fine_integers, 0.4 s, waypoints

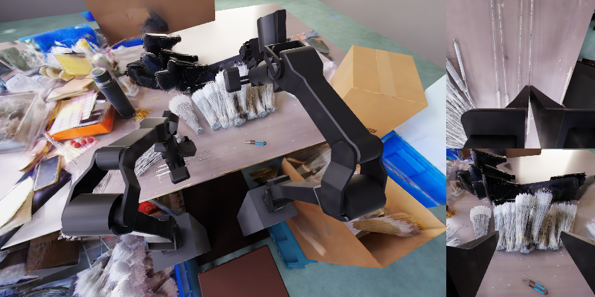R 350 -198 295, 79 -3 -62, -2 -100 2, 86. L 241 113 41, -1 1 -100, -99 -10 1, 0. Camera -72 29 621, 49 -17 -85, -33 -95 -1
35045,-19832,29451,27999,-199,13654,8600,24127,11300,4067,23279,-21044,-215,0

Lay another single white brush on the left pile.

35045,-19832,29455,27986,-188,13661,8600,24100,11500,4846,23242,-21055,-181,0
